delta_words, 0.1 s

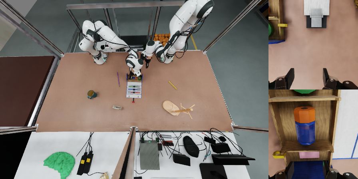R -88 987 540, -38 92 2, -6 -1 -100, 58. L 148 915 667, 0 100 0, 5 0 100, 57. Camera 1039, -2 94 33, 100 2 0

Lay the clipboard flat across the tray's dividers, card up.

R right 14 up 42 near 9 cw 2 close 1 L tipaway 0 open 1
